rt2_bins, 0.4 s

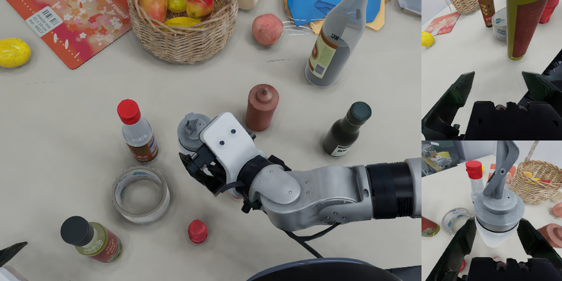R 317 49 123, 69 55 -46, 63 -78 2, 60. L 178 292 54, 65 -48 -59, -70 -68 -22, 82. Camera 99 58 668, 37 -4 -93, -12 -99 0

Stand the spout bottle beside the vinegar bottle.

0 128 128 138 127 129 128 102 128 128 128 128 128 128 0
